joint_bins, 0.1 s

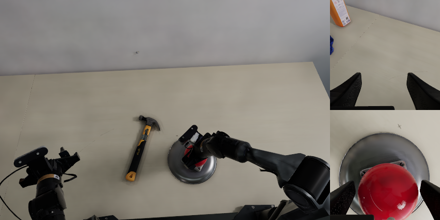R joints 36 97 -50 -1 30 1, 254 -70 76, 23 20 -95, 67 -74 0, 97. L joints 23 40 -29 1 31 -1, 213 398 245, 73 34 -59, 42 -91 0, 67. Camera -36 60 956, 48 -3 -88, -6 -100 0

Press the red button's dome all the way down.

128 126 122 128 138 128 189 128 128 128 128 128 128 173
